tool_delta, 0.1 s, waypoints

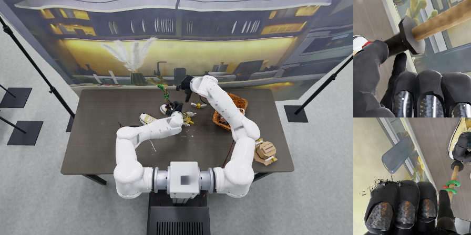R 78 970 681, -2 99 -13, 53 -10 -84, 79, tips -40 -105 206, -28 -206 202, 2 -128 109, 15 -127 98, 24 -125 89. L -36 1199 732, -74 51 45, 52 1 85, 14, tips -8 147 188, -2 162 181, -18 123 105, -6 123 92, 0 126 80. Camera 1347, 1 88 47, 100 -2 0

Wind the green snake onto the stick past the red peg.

R498503507500495500461t522484501i518517499l500500500 L502490491500500500486t499500500i500500500r500500500l500500500
